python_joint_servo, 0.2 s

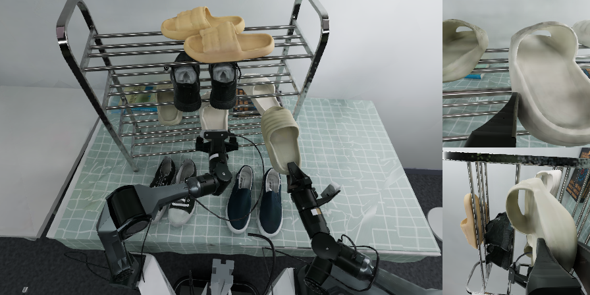R joints 55 38 -18 64 -43 25, 252 -199 296, 96 28 4, 6 -7 -100, 27. L joints -54 101 -73 -88 -59 64, 411 38 241, 96 10 -25, 10 -99 -3, 85. Camera -113 10 907, 57 1 -82, 5 -100 3
right.servo_j([0.961, 0.672, -0.317, 1.121, -0.745, 0.444])
right.gripper.move(0.027)
left.servo_j([-0.934, 1.769, -1.274, -1.537, -1.021, 1.111])
left.gripper.move(0.085)

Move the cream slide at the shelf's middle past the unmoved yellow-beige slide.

right.servo_j([0.966, 0.668, -0.309, 1.128, -0.760, 0.441])
right.gripper.move(0.000)
left.servo_j([-0.921, 1.757, -1.275, -1.507, -1.007, 1.090])
left.gripper.move(0.044)
